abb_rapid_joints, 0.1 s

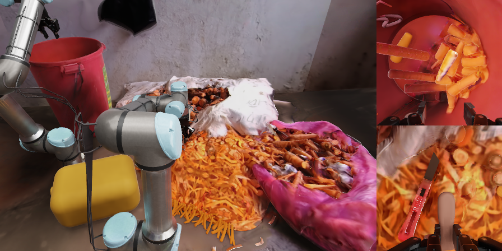R joints -47 -99 -102 -70 86 -157, 488 -71 188, 3 -6 -100, 35 -93 7, 20. L joints 132 -105 65 -67 -89 -3, 180 666 614, 20 20 -96, -71 71 0, 56. Camera -88 -784 982, 52 61 -61, 76 -65 0
T_ROB_R: MoveAbsJ [-47.0,-99.4,-102.4,-69.7,86.4,-157.4], vmax, fine, tool0;
T_ROB_R: g_MoveTo 19.8;
T_ROB_L: MoveAbsJ [131.7,-104.9,65.2,-67.0,-89.2,-2.8], vmax, fine, tool0;
T_ROB_L: g_MoveTo 55.5;

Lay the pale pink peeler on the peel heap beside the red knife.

T_ROB_R: MoveAbsJ [-47.2,-99.6,-102.5,-69.4,86.4,-157.2], vmax, fine, tool0;
T_ROB_R: g_MoveTo 0.0;
T_ROB_L: g_MoveTo 56.0;
